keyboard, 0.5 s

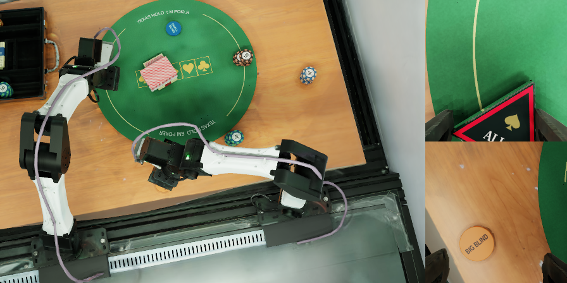R -130 1317 275, -38 92 12, 34 2 94, 67. L -310 1400 562, 7 92 38, 99 0 -17, 57. Camera 1417, 0 97 25, 100 0 0

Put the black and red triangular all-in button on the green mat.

R> f48 s16 q1 l1 L> a1 x11
